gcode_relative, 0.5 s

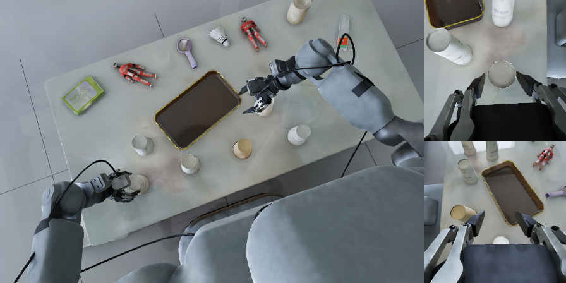R 409 -120 154, 5 57 -82, 100 -8 0, 67. L 277 322 66, 7 -41 -91, -98 -17 0, 66. Camera 121 85 1156, 19 -6 -98, -32 -95 0

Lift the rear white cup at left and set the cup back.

T1 G91 G1 X0.0 Y0.0 Z0.0 A0.0 B0.0 C0.0 S66.4
T2 G91 G1 X29.3 Y-7.1 Z52.4 A0.1 B-0.1 C-0.1 S65.8
